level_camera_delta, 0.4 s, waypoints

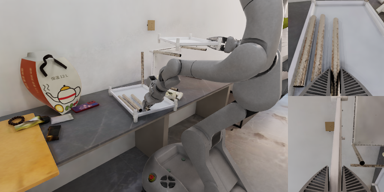R 443 114 1222, -85 -9 51, -7 100 4, 29. L 11 455 906, -29 75 60, 90 0 44, 21. Camera 503, 0 39 92, 100 0 0

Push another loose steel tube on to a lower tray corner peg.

R500500500500500500471 L491416512498512514493
